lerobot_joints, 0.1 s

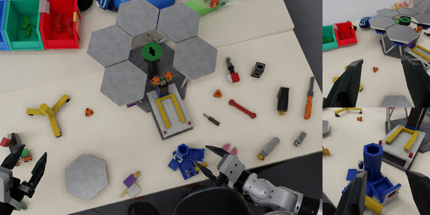R joints 16 -65 28 -49 35 6 -13, 197 -69 86, 72 62 -31, 66 -75 5, 45. L joints -2 70 60 -5 -42 57 -71, 254 301 266, 82 -51 -26, -52 -85 1, 46. Camera 83 70 929, 30 -7 -95, -22 -98 0
{"right_j1.pos": 16.3, "right_j2.pos": -65.3, "right_j3.pos": 27.5, "right_j4.pos": -49.2, "right_j5.pos": 35.1, "right_j6.pos": 5.6, "right_j7.pos": -13.0, "right_grip.pos": 56, "left_j1.pos": -1.9, "left_j2.pos": 70.5, "left_j3.pos": 59.9, "left_j4.pos": -4.6, "left_j5.pos": -42.3, "left_j6.pos": 57.0, "left_j7.pos": -70.7, "left_grip.pos": 56}

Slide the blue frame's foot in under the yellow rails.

{"right_j1.pos": 14.6, "right_j2.pos": -61.2, "right_j3.pos": 31.2, "right_j4.pos": -47.7, "right_j5.pos": 32.0, "right_j6.pos": 5.3, "right_j7.pos": -12.6, "right_grip.pos": 55, "left_j1.pos": -1.9, "left_j2.pos": 70.5, "left_j3.pos": 59.9, "left_j4.pos": -4.6, "left_j5.pos": -42.3, "left_j6.pos": 57.0, "left_j7.pos": -70.7, "left_grip.pos": 56}
